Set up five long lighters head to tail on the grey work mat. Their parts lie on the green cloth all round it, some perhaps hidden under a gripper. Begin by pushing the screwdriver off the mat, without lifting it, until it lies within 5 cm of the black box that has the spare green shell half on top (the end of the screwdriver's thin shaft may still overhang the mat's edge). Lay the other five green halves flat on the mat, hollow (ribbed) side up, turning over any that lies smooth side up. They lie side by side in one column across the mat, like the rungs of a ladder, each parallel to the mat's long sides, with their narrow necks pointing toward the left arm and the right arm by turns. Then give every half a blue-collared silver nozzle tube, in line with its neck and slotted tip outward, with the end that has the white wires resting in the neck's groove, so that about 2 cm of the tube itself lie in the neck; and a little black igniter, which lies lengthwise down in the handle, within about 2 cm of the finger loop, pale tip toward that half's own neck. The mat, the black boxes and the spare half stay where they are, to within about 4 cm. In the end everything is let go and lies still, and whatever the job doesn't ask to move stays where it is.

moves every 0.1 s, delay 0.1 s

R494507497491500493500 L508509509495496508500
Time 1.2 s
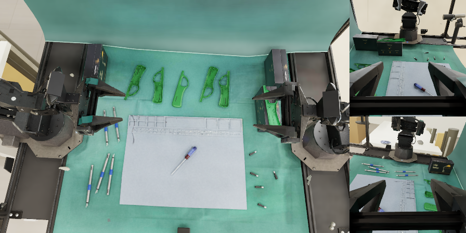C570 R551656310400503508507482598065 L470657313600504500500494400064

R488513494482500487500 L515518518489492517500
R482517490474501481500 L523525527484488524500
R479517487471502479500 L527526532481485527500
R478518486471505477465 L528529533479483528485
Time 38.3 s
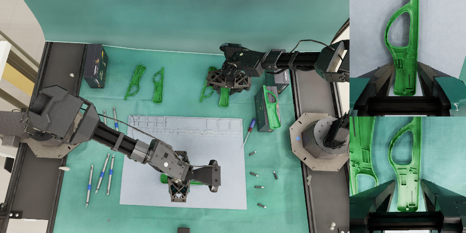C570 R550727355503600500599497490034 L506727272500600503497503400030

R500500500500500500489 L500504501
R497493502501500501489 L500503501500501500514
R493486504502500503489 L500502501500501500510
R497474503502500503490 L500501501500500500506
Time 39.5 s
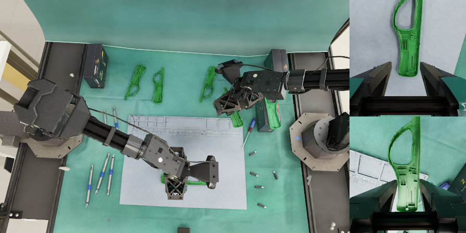C570 R553714328502600502592498540031 L502718276500600503501503400040

R488497427500464501490 L455487574500471499510
R481497428500464501490 L454492576500471500506
R474498429500464501490 L454494575500471500500
R465497431500465501490 L456495575500470500500
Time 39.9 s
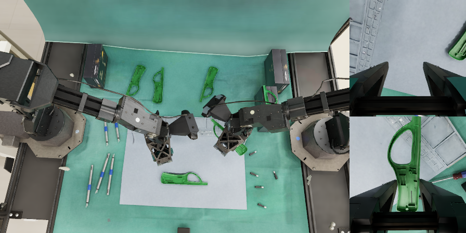C570 R547714303501600502564497577031 L488713302500600503535502406049

R461497432500466501490 L458496575500469501500
R457498434500467501490 L461496577500468501500
R455499436500469501490 L462497578500468501500
R455501446500475502490 L466497579500468501500
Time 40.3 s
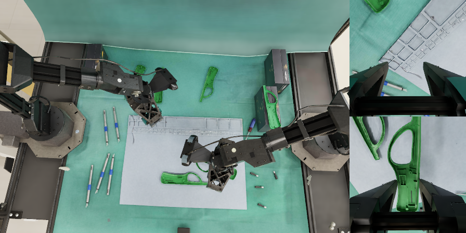C570 R534715280502600503526497597031 L477711331500600502567502426049

R457502456499481502490 L468497579500467501500
R463505472499489502490 L472500575499469502500
R468506482499495502490 L478501572500471501500
R475505490499499503490 L484511552499478501500
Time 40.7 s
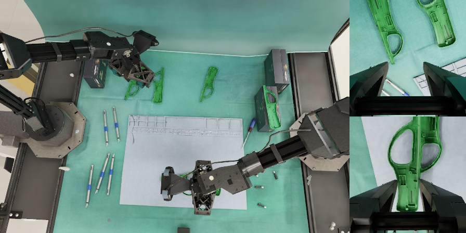C570 R521719266502600504504496600031 L467709359499600502590502456049

R480502493 L489516535499485501500
R485497496499500503490 L495520516499493501500
R489494497 L499518507500497501500
R492491498 L499512502
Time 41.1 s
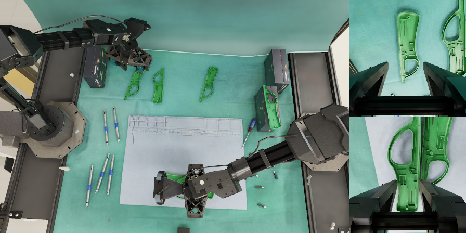C570 R516722265502600504503496600031 L465714371498600501596502471049

R493491498 L497508501
R493491499 L496506499
R493492499 L496506498
R494493499 L496505499
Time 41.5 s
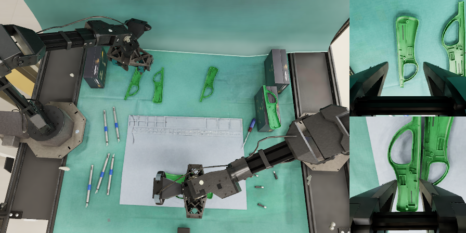C570 R516722264501600503503497600031 L465715372498600502596502472049

R496494499 L496505498
R498495501 L496504499
R498496500 L497503498
R498497500 L499501500
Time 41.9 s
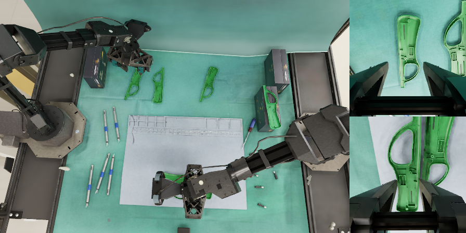C570 R515721264500600503503497600031 L465716372497600502596503472049

R499497500
R499497500
R499497499
R499497500
R500498501
hold
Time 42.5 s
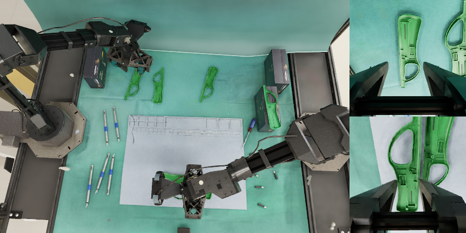C570 R514720264500600503503497600031 L464716372497600501596503472049

hold
hold
hold
R499503499 L500505500
R499505498 L501510500
